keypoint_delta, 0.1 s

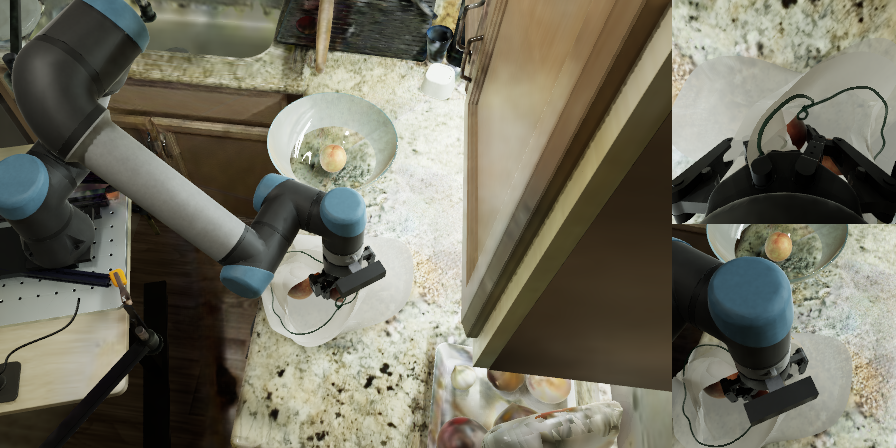R 12 1089 523, 0 100 0, -87 0 -49, 65. Camera 1121, 0 85 52, 100 0 0

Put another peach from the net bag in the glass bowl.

R500464509496501497504501502
